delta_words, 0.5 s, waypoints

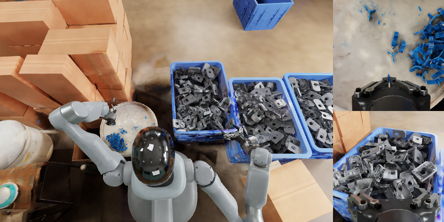R 423 1023 348, -29 58 76, 93 -1 36, 97. L -425 1188 431, 0 100 0, -34 0 -94, 2. Camera 1570, 0 91 42, 100 0 0

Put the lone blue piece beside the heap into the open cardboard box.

L left 1 up 9 near 2 tipaway 0 close 2
